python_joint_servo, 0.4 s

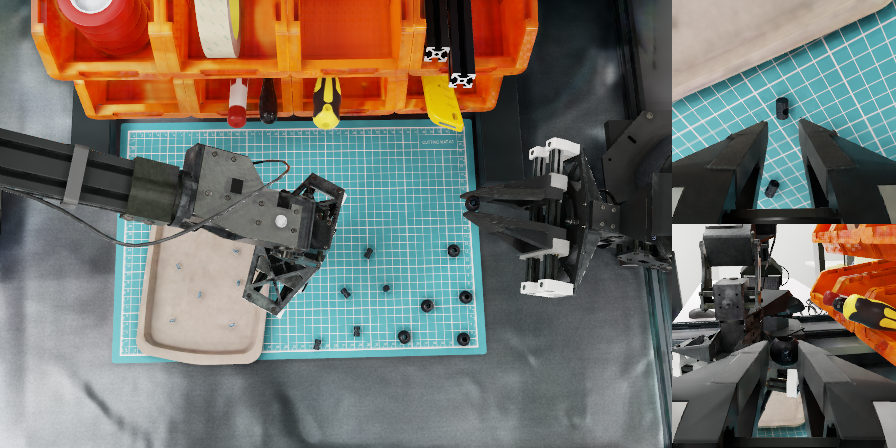R joints 39 8 76 47 -100 -3, -48 -167 192, 16 96 24, 99 -16 -2, 14. L joints -9 29 -1 1 63 -160, -71 14 38, 0 1 -100, 87 -50 0, 14. Camera -176 -5 800, 18 -4 -98, -3 -100 3
right.servo_j([0.675, 0.141, 1.334, 0.828, -1.743, -0.051])
right.gripper.move(0.014)
left.servo_j([-0.159, 0.506, -0.015, 0.017, 1.098, -2.792])
left.gripper.move(0.014)

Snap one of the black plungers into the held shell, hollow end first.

right.gripper.move(0.000)
left.servo_j([-0.155, 0.514, 0.017, 0.017, 1.060, -2.789])
left.gripper.move(0.015)
